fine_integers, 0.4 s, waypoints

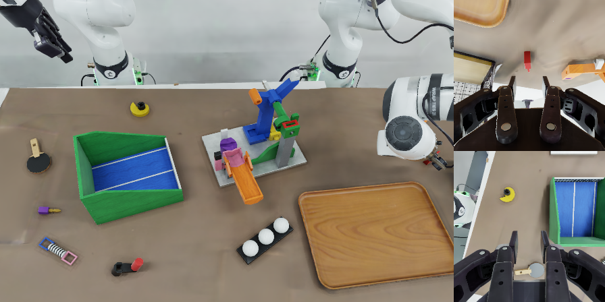R 351 -394 339, -10 32 -94, 95 30 0, 30. L 470 547 95, -36 62 -70, -87 -49 2, 39. Camera 1030 -45 896, -58 3 -82, 2 100 2
35126,-39398,33885,-16910,-22977,-2833,3045,46955,54720,9491,-22321,13234,9452,3920

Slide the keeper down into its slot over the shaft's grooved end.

35000,-39375,33976,-16831,-23021,-2841,3015,46709,56481,5611,-22818,12486,9594,3978
